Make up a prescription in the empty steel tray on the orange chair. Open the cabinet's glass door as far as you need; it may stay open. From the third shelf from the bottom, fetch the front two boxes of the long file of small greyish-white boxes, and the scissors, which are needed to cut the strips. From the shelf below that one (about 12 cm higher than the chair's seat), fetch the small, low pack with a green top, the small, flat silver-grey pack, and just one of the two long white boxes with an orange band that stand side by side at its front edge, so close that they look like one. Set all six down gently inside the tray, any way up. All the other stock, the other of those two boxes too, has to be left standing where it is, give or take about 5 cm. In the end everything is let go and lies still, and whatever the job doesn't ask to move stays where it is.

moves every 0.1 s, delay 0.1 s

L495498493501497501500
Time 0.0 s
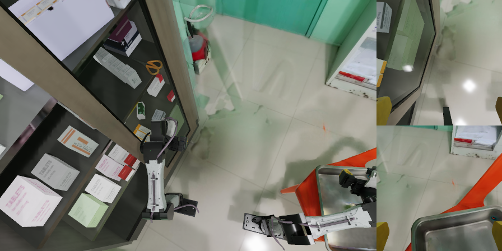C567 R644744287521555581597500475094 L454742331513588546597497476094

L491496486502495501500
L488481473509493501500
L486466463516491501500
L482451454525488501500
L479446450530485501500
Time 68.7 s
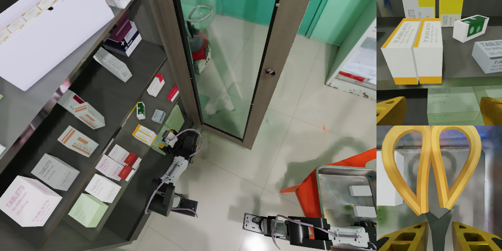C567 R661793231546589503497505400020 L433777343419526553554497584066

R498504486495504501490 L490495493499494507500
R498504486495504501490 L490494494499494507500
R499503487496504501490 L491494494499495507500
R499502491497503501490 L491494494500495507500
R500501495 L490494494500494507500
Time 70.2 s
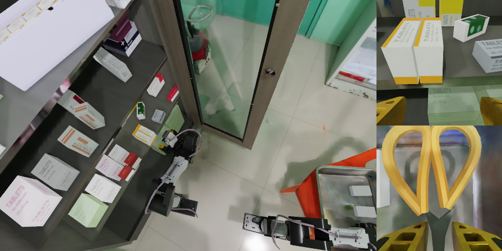C567 R661795227545589497493500400020 L433778343419526553554498584066

L491493494499494507500
L491493494500495506500
L491492495500495506500
L491493495500495506500
L491493494500495506500
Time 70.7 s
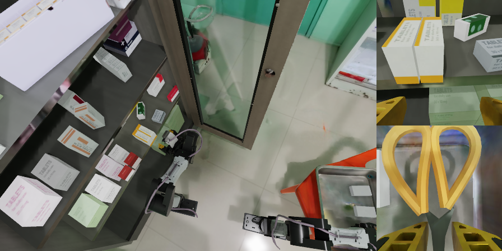C567 R661795227545589497493500400020 L433778343419526552554498584066

L491493494500495506500
R503506500500499498490 L487496499499496506500
R506513500500499497490 L483498504498497506500
R503528500 L474502504494497507500
R497541500 L469507503491497509500
R493540501500499503490 L470510501489497509500
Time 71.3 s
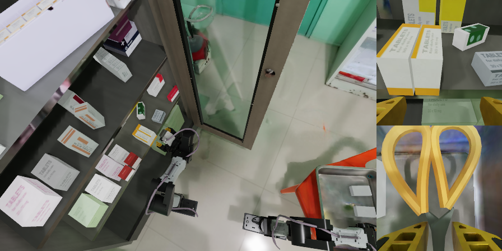C567 R664801226549587496492500400020 L428776347418522553552490585066

R492534501500499504490 L474512499487498508500
R493523502500499503490 L478510500488498506500
R494519502 L479507502491498505500
R495512502 L480504504493498504500
R496508501 L479502505494498504500
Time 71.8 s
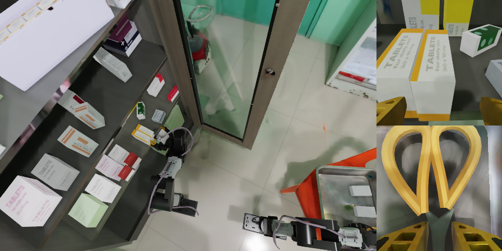C567 R661811226546589496492500400020 L421778349417522551552496585066

R498504501 L481499506496497504500
R499502501 L482496507497496503500
R498503501 L487495504497496503500
R498503501 L490492503499496503500
R498503501500498501517 L493491503500497503460
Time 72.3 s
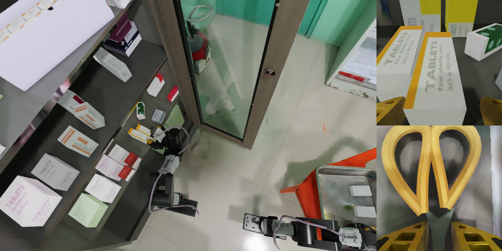C567 R661811226546589496492500400020 L416780351417523551552499586066

R498503501500498501517 L493491502500497502460
R498502501500499501514 L493492502499496502460
R498502502 L493492501500496502471
R498502502 L493492501500496502473
R498502502 L493493501500496502474
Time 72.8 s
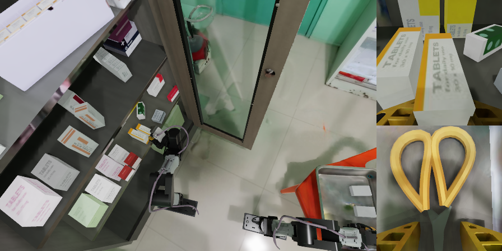C567 R661811226546589496492500400035 L416779351417523551552499585028

R499502502 L493493501500496502474
R499488502 L500488492501493503490
R499474502 L506483482501490503490
R500454511501493498500 L523479473503491503490
R502437520503487493500 L538476470506494503490
R491438538504474491540 L550474483506505497490
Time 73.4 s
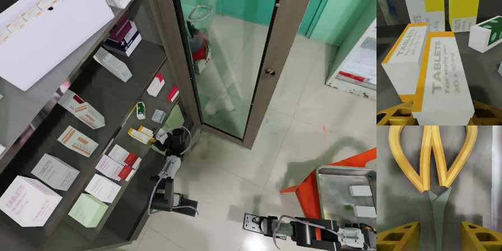C567 R656808227538593498493500400035 L421779346416526547551508586027

R476450554505463491540 L554472496507514491490
R463463568506453492538 L553468507506522487490
R455471573507448492520 L552466512503526485490
R451476573507447491510 L549469510499528487490
R450476572508446489500 L548473507496530489490
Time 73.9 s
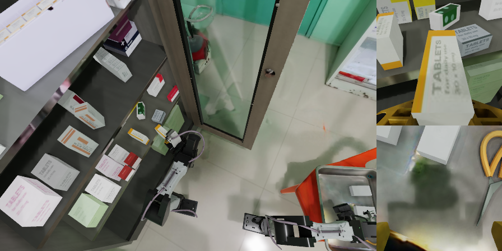C567 R645792246540589521537505407093 L443774343436538567573502569027

R447477570509446488500 L548478504495531490490
R445477567509447487500 L549480503494531490490
R442478564510447487500 L550482501494532490490
R440478560512448486500 L551482499494532490490
R439479556513448485500 L552483496494533490490
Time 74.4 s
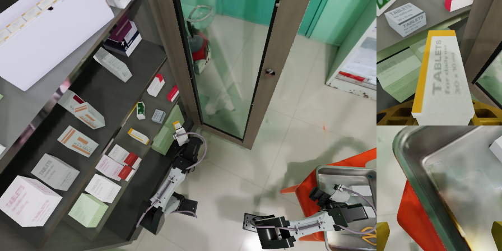C567 R623783272525581553589502455093 L464772343478556580595492531027

R436479553514449485500 L553482495495533489490
R435478548516449485500 L554484493494533489490
R433478544517450486500 L554486491494533489490
R432478540518451486500 L554485489495534489490
R431477536519451486500 L554485487494534489490
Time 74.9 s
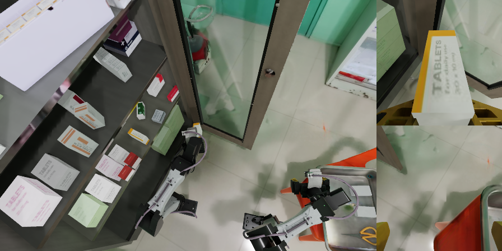C567 R602777289501570571599489509093 L481772340516565574598479498027

R432471533521452485500 L553485485494534489490
R434464531524452483500 L553484483495534488490
R435464528526453484500 L552482480495535487490
R436464526527454484500 L552481478495535486490
R436467522528455485500 L550480476496535485490
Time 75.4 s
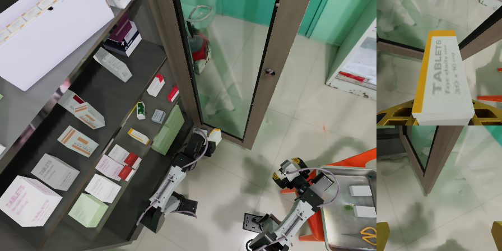C567 R575769303463555575569463562093 L501771332556568548582459461027

R436471518527456487500 L548480475496535484490
R439476514524459490500 L546479474496535484490
R442477512523462492500 L545477473497535483490
R449484511519470495500 L541477475498532483490
R454491511515477497500 L536479477499528484490
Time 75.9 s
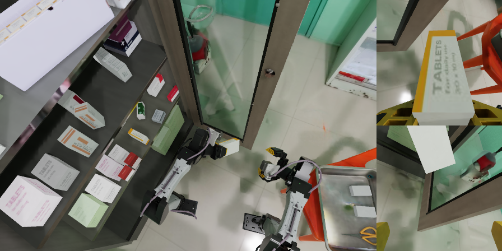C567 R553764310435545561526438574093 L517770322580558511553439441027

R465497507508485499500 L527482484500521488490
R474504502501491502500 L519485490501514492490
R484506499498496503500 L512486497503509494490
R490505497497498503500 L508486500504505496490
R493503496498498502500 L506486503505503497490
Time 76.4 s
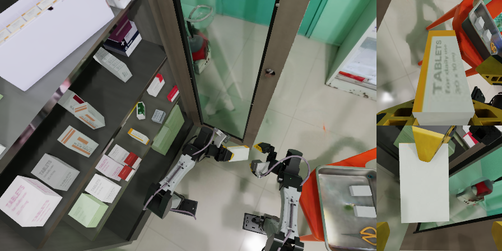C567 R545764313429542556516432571093 L523769317586551495537432437027

R493502496499498502500 L506487504506502497490
R493502496499498502500 L506487504506502498490
R493502496499498502500 L505487504505502498490
R493501496499497502500 L504488504505502498490
R493500496499497502500 L504488504505502498490
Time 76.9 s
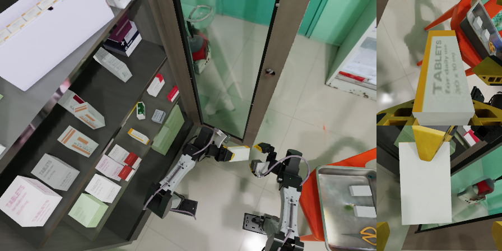C567 R545764313429542556517433572093 L523769316586551494536432437027

R493500496499497502500 L504488504505502498490
R493500496500497502500 L504488504505502498490
R493499497500497502500 L504488504505502498490
R493500496500497502500 L503491504504501499490
R493500496500497502500 L503493503503501499490
R493499496500497502500 L503493503503501499490
R493499496500497502500 L503493503503501499490
R493499496500497502500 L503493503
R493499496500497501500 L503493503
R493499496500497502500 L503493503
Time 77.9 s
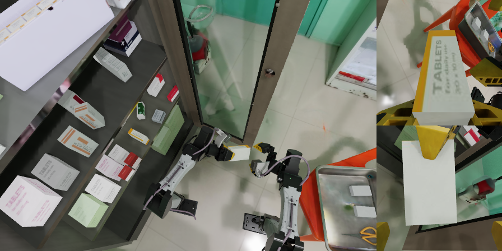C567 R545764313429542556517433572093 L524767317587550495535433435027

R494499497 L502495502
R494499497 L501498501
R494499497
R494499497
R494499497
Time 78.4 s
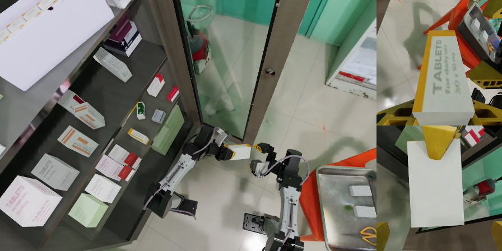C567 R544765313429542556517433572093 L524766318587549495534434433027

R494499497
R495499497
R497500498
R498500498
hold
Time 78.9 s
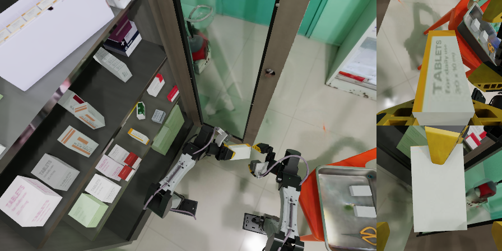C567 R543765312427542554516433573093 L524766318587549495534434433027

hold
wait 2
R496502507501502499500 L499501500499499501490
R492506513501503499500 L498503500
R486511515498504500500 L498503501
R484516516496505500500 L498502501
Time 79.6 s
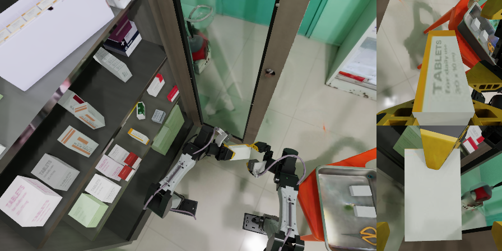C567 R539765315426539556515429569093 L524766317587549495534434433027

R484519515494504500500 L498502501
R486521514493504500500 L498502501
R489519511494504499500 L498502501
R491516509494503499500 L498502501
R497512506495503499500 L498502501
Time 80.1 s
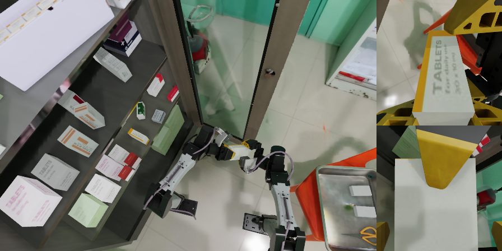C567 R531770319425540553515431571093 L524766317587549495534434433027

R501508506497503499500 L499502501
R503505505499503498460 L499502500
R503505504499503498460 L499502500
R503505504499503498460 L499502500
R503504504499503499460
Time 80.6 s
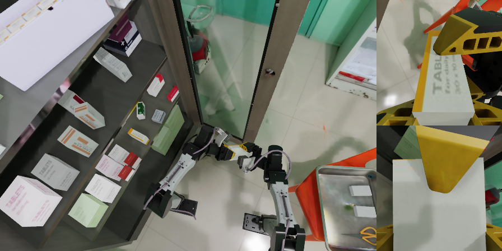C567 R531771320426540553515433572058 L524766317587550495534433434027

R503505503499503498460
R503505503498503498460
R503505503498503498460
R504504503499503498490
R504504503499502498490
R504504503499502498490
R503504503499502498490
R504504503499502498490
R504504503499502498490
R504504503499502498490
R504504503499502498490
R504504503499502498490
R503504503
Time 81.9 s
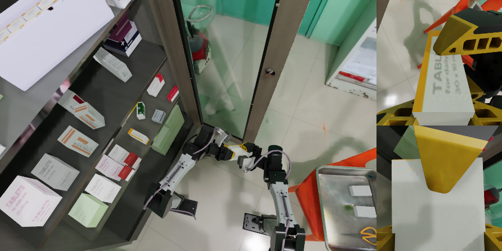C567 R531771320426540553515433572058 L524767317587550495534433434027

R503503503
R503502503
R503502503
R503502503
R503502503
R503500503500502499490 L499501500500499501527
R502497501501500500490 L499502500499499501527
R501497501 L489495499499500501521
R499493500 L480489498
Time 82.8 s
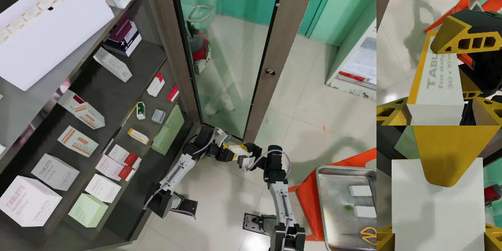C567 R531773320427543554516434573058 L523768317586551494536433435053

R506485495503498502490 L464484509502493505500
R513477490503498502490 L456475522506488507500
R534475490498511503490 L459476535507479511540
R549470494495523504490 L464483543507472515540
R557481493489533507490 L466494542503468518519
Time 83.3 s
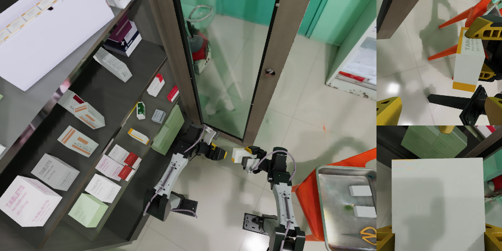C567 R539774316431548555522443579058 L509765321580560504552435444083

R560495493484539509490 L463499541500465519500
R560501491483542511490 L459500541499464518500
R560504488482544512490 L457499541499464518500
R561497487485545513490 L456499540500463518500
R563489488488546512490 L455501539500463518500
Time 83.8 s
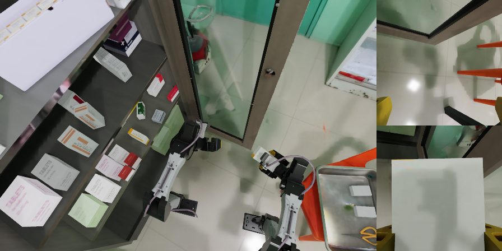C567 R564775312461559571566464566058 L497766333557576530582450471093

R563489486490546512490 L453502538500462518500
R563488484492547511490 L451501537501462518500
R563489481493547511490 L450499536502462517500
R562492478493548511490 L448498534503462518500
R562491475494548510490 L448497532504462518500
